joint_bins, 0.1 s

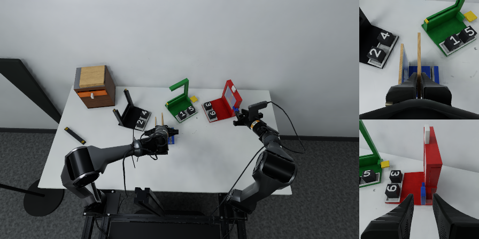R joints -25 96 -45 -82 -37 52, 412 -340 139, 79 30 -53, 35 -94 -1, 28. L joints -60 97 -68 46 54 90, 302 34 152, 62 5 -78, 9 -100 0, 5. Camera -98 -50 1001, 47 1 -88, 3 -100 1

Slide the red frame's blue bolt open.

130 132 127 134 130 123 72 130 129 131 130 125 126 0
